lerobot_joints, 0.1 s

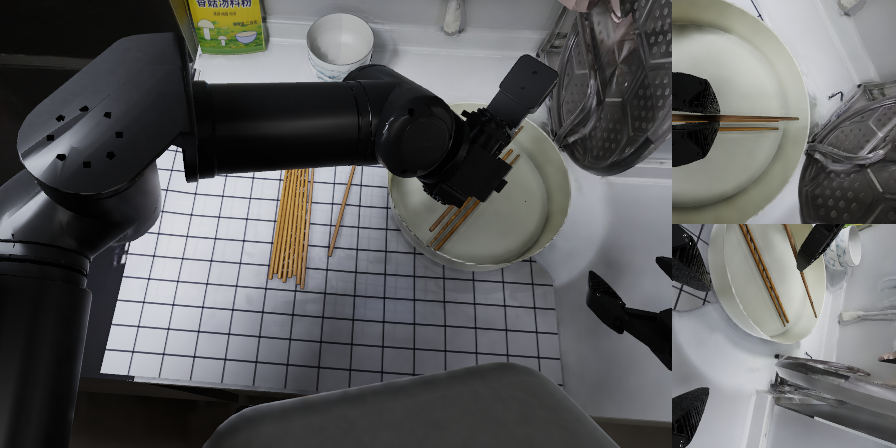R joints 18 -8 -29 -154 18 70 60, 379 -343 128, 79 21 -57, 27 -96 2, 92. L joints 82 175 75 -79 132 31 42, 515 -166 118, 44 -35 -83, -61 -79 1, 6. Camera 147 28 771, 37 3 -93, 8 -100 0
{"right_j1.pos": 18.0, "right_j2.pos": -8.0, "right_j3.pos": -28.8, "right_j4.pos": -153.6, "right_j5.pos": 18.1, "right_j6.pos": 70.1, "right_j7.pos": 60.5, "right_grip.pos": 100, "left_j1.pos": 82.0, "left_j2.pos": 174.5, "left_j3.pos": 74.7, "left_j4.pos": -79.4, "left_j5.pos": 132.0, "left_j6.pos": 31.1, "left_j7.pos": 42.1, "left_grip.pos": 6}

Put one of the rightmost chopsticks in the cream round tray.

{"right_j1.pos": 18.0, "right_j2.pos": -8.0, "right_j3.pos": -28.8, "right_j4.pos": -153.6, "right_j5.pos": 18.1, "right_j6.pos": 70.1, "right_j7.pos": 60.5, "right_grip.pos": 100, "left_j1.pos": 82.3, "left_j2.pos": 175.4, "left_j3.pos": 75.2, "left_j4.pos": -77.7, "left_j5.pos": 131.1, "left_j6.pos": 31.9, "left_j7.pos": 41.6, "left_grip.pos": 0}
